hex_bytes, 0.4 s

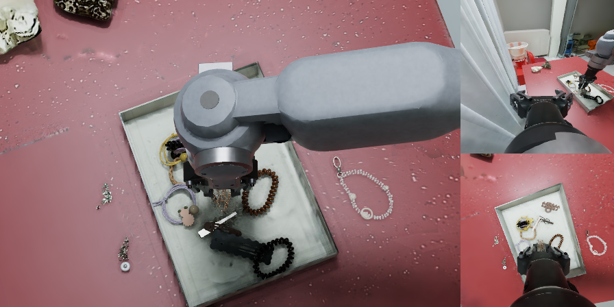R -11 1001 268, 1 100 0, 100 -1 3, 24. L -315 807 113, 0 59 81, 100 2 -1, 102. Camera 1021, 0 95 31, 100 0 0

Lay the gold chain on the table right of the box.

8018126197FF7FF804D3F800800800800800800000
